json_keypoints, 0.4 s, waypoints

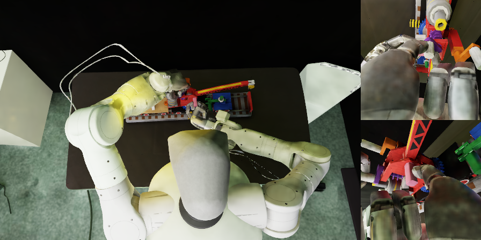R 466 -29 161, 98 13 -16, 10 -98 -17, 13, tips -29 -86 195, -26 -104 195, -15 -76 99, 4 -80 92, 22 -87 79. L 486 38 223, 0 0 -100, 73 -69 0, 15, tips -31 92 191, -30 114 191, -12 79 97, 5 80 91, 24 86 80. Camera 3 52 1301, 32 -1 -95, -7 -100 -1
{"right": {"points": [348.4, -44.6, 180.4, 464.2, -13.4, 163.4, 467.5, -45.6, 157.9], "thumb": [-28.6, -86.1, 194.9], "index": [-25.6, -103.8, 195.4], "middle": [-15.5, -75.7, 99.4], "ring": [3.7, -80.2, 92.1], "little": [22.1, -87.1, 79.1]}, "left": {"points": [486.6, 37.9, 343.3, 499.0, 26.4, 223.2, 473.9, 50.3, 223.4], "thumb": [-30.9, 92.1, 191.1], "index": [-30.1, 114.2, 190.7], "middle": [-12.3, 79.2, 97.3], "ring": [5.3, 80.3, 91.2], "little": [24.5, 85.6, 80.4]}}

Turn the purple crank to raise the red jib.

{"right": {"points": [348.4, -44.3, 180.6, 464.7, -18.6, 162.4, 466.8, -39.7, 158.8], "thumb": [-28.9, -85.3, 195.4], "index": [-25.6, -103.6, 195.3], "middle": [-15.4, -75.6, 99.5], "ring": [3.8, -80.2, 92.2]}, "left": {"points": [484.2, 33.4, 343.2, 491.7, 25.8, 223.2, 476.3, 40.4, 223.2], "thumb": [-31.0, 91.8, 191.2], "index": [-30.1, 114.1, 190.7], "middle": [-12.2, 79.1, 97.4]}}
